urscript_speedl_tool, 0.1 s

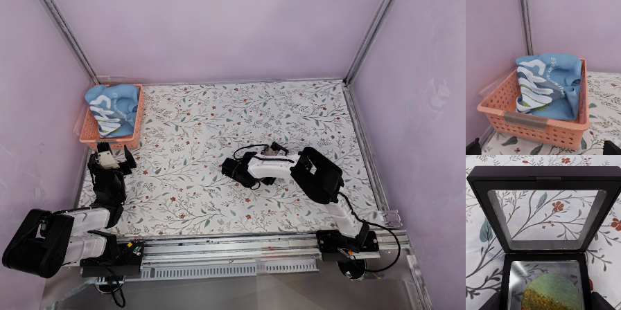R 144 967 495, 49 63 60, 79 -2 -62, 69. L -416 839 482, -31 8 95, 95 6 30, 94. Camera 995, 0 87 49, 100 0 0

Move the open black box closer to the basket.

speedl(in_tool([-0.012, 0.002, 0.010, 0.00, 0.00, 0.00]), a=5) # right
rq_move(83) # right
speedl(in_tool([0.000, 0.000, 0.000, 0.00, 0.00, 0.00]), a=5) # left
rq_move(0) # left
